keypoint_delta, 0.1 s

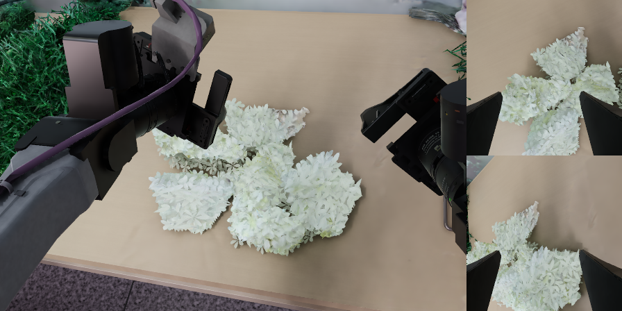R 135 525 357, -6 47 88, 69 66 -30, 86. L -128 490 417, 41 51 76, 82 16 -54, 86. Camera 692, -13 83 54, 99 15 0

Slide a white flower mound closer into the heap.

R500500500497497501503503499 L499503489504502494500499503
